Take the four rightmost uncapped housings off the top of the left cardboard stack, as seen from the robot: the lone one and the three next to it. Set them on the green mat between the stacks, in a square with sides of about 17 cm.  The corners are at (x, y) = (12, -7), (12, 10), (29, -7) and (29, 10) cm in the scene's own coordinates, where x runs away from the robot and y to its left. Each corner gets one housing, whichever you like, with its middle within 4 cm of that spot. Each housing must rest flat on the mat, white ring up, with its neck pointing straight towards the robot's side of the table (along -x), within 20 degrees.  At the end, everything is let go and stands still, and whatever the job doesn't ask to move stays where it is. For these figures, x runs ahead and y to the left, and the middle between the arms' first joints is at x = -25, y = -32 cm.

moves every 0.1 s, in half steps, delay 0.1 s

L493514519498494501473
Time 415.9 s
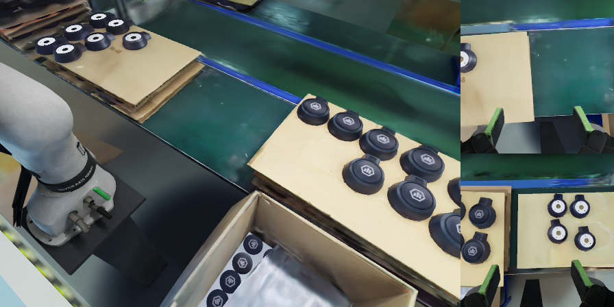C554 R663563258529587540583498444091e566520141 L449564408528589537581499441090e375518278

L486528540498486501473
L474548570495454503476
L468562593492424506486
L466570604488400508500
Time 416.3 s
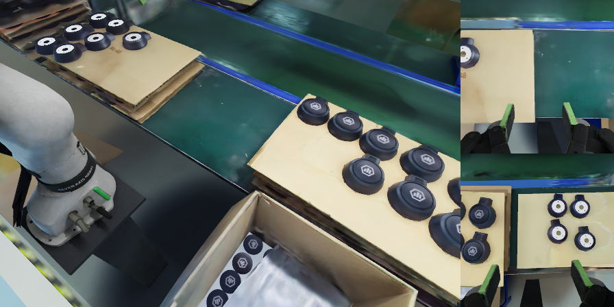C554 R663563258529587540583498444091e566520141 L447568412524589538587497450065e380514280

L468570607484390508500
L472564610484386505500
L476556612484386501500
L480554614484386498500
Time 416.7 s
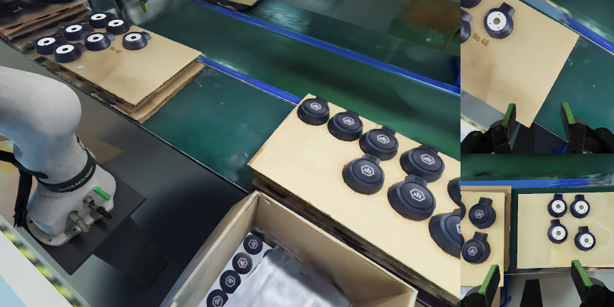C554 R663563258529587540583498444091e566520141 L440580424500593536600499504063e400503289

L480554614485384495500
L480556611484384494500
L481556609483384489500
L481556609487384487500
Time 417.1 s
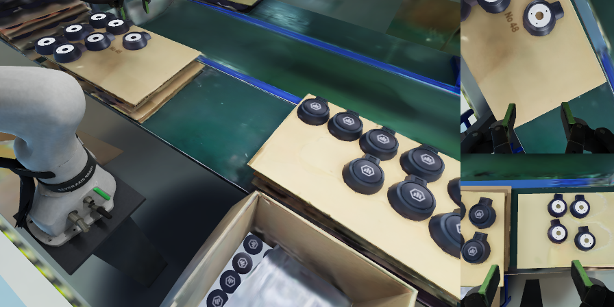C554 R663563258529587540583498444091e566520141 L435589438484596524581499559063e414495311

L481556609488384486500
L481556609490384485500
L483556609492384484500
L483556609495382484500
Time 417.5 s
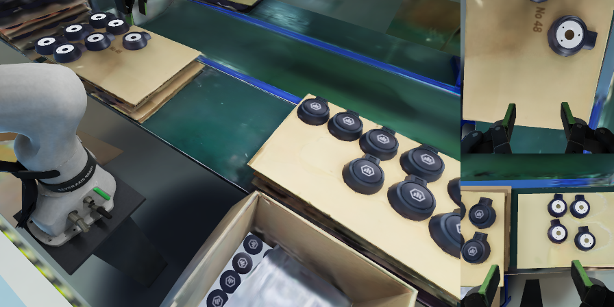C554 R663563258529587540583498444091e566520141 L431599451483598508534498594063e415493336

L482556608496382483500
L480556607499384484500
L477556606502384484500
L477556606505384485500
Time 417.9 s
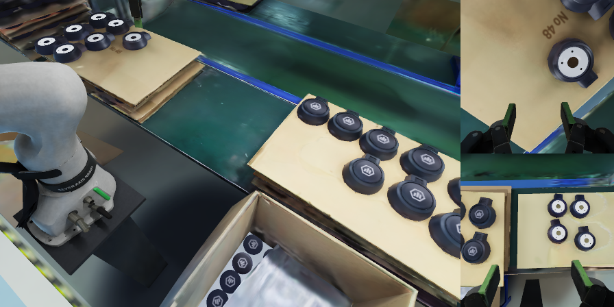C554 R663563258529587540583498444091e566520141 L427608465490599499475499597063e410497357

L481556609509382485500
L486556610510404486500
L488556609509424489500
L496544592507454493500
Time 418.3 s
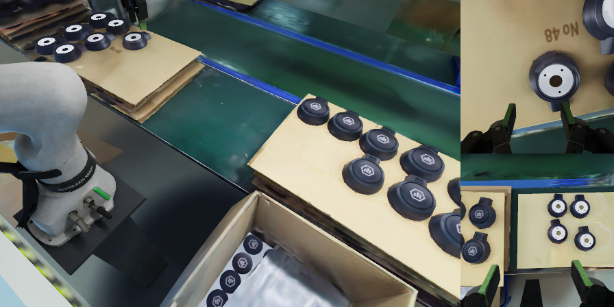C554 R663563258529587540583498444091e566520141 L421618478497600498428500570063e406504370

L500534579505474497500
L507516558503486498500
L508502541504492499500
L509494528504494499500
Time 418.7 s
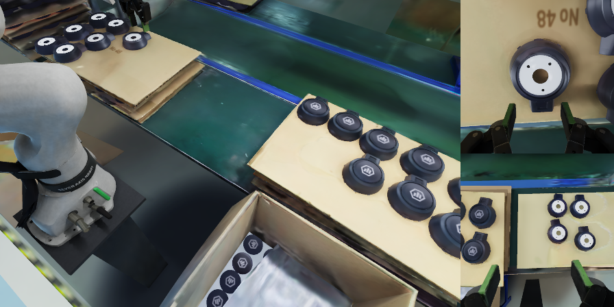C554 R663563258529587540583498444091e566520141 L419624486500600498419501559063e404509379

L508490519503496501500
L505490516
L506492513
L505494511
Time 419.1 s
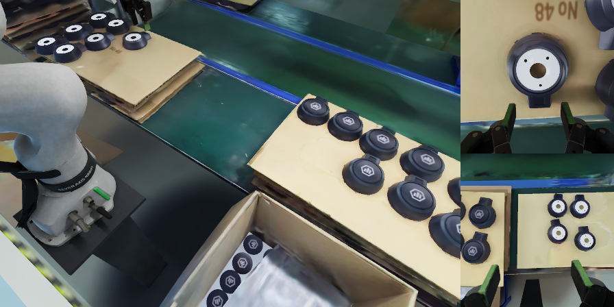C554 R663563258529587540583498444091e566520141 L420624488500600499419501559063e404510380

L503498505
hold
hold
hold
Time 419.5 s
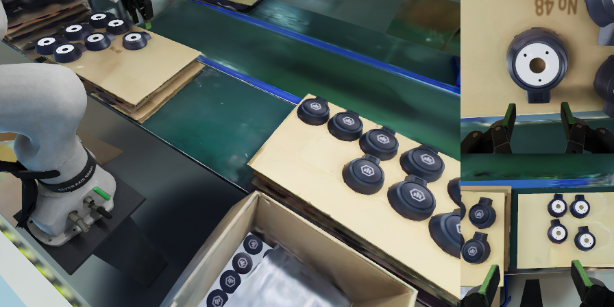C554 R663563258529587540583498444091e566520141 L420623489500600500418500558063e405511380

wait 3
L502520503
L504542507
L503554508
L504558509
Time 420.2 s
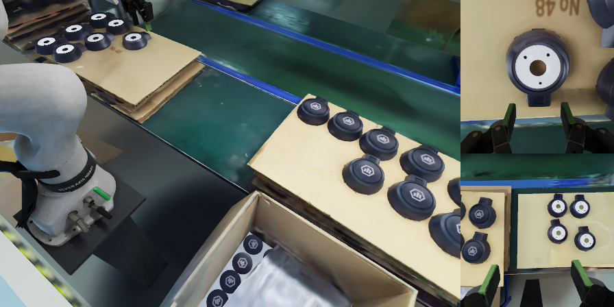C554 R663563258529587540583498444091e566520141 L420626489500600498418501557063e405512381

L502548513
L502534513e518510512
L499518513506500501500e518504505
L501506512507500500500
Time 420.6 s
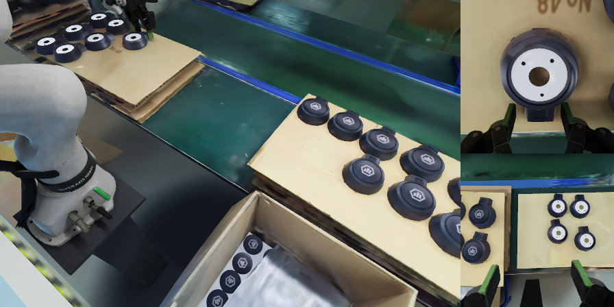C554 R663563258529587540583498444091e566520141 L421633489500600497418502557063e405514384

L502500511507502500500
L499498510506502498500
L498498508
L499500506
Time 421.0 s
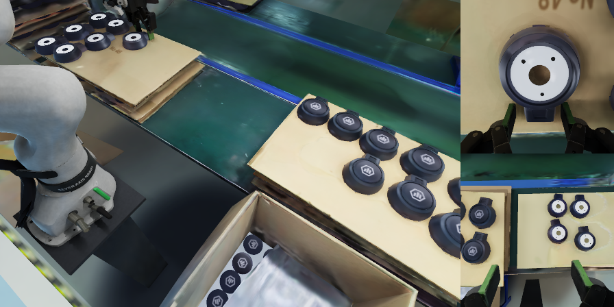C554 R663563258529587540583498444091e566520141 L421634490500600498417501556063e407515385

L499500503
hold
hold
L499502496
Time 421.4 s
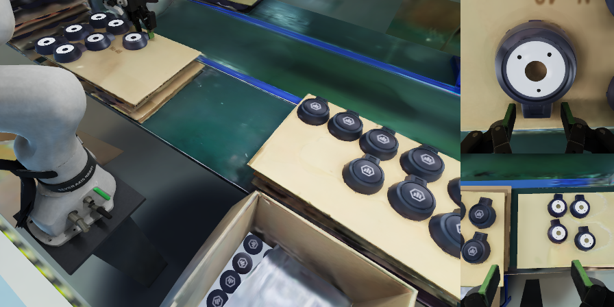C554 R663563258529587540583498444091e566520141 L421633491500600500417500556063e407515385

L498502494
L499500496
L499500496
L501498497
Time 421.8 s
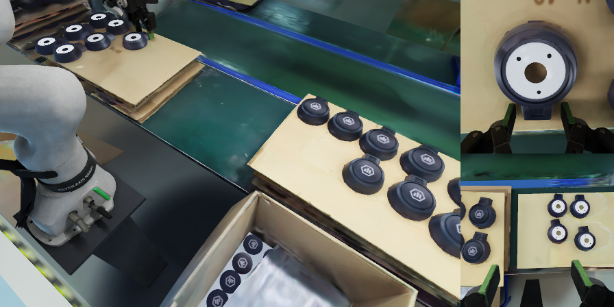C554 R663563258529587540583498444091e566520141 L421634491500600500418500557063e407515385

L501496497
L501496497
L499496498
L501496497501500502460
L501496497501500502460
L501496497498500501460
